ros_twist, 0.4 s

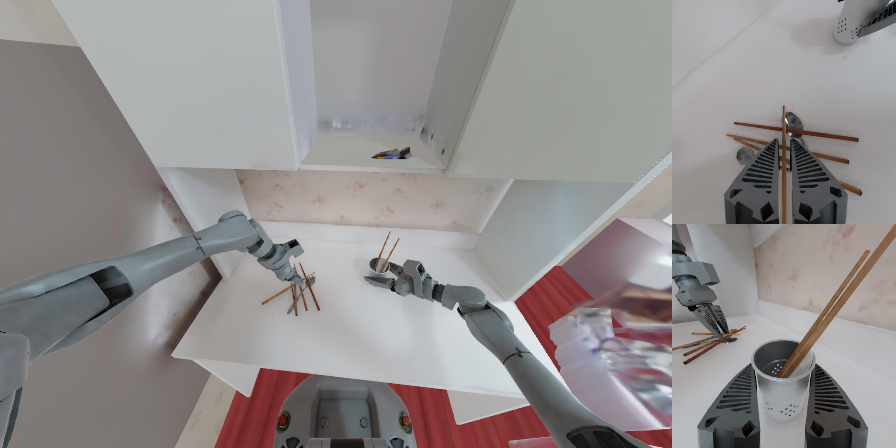R 546 -131 56, 63 68 -37, 73 -68 0, 100. L 518 182 27, 19 -28 -94, -83 -56 0, 20. Base. Camera 55 23 699, 78 1 -63, 0 -100 -1

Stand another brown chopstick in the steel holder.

right_twist: {linear: {x: 0.000, y: 0.000, z: 0.000}, angular: {x: 0.00, y: 0.00, z: 0.00}}
right_gripper: {position: 0.095}
left_twist: {linear: {x: 0.005, y: 0.000, z: 0.006}, angular: {x: -0.01, y: -0.01, z: 0.00}}
left_gripper: {position: 0.004}
cmd_vel: {linear: {x: 0.000, y: 0.000}, angular: {z: 0.000}}
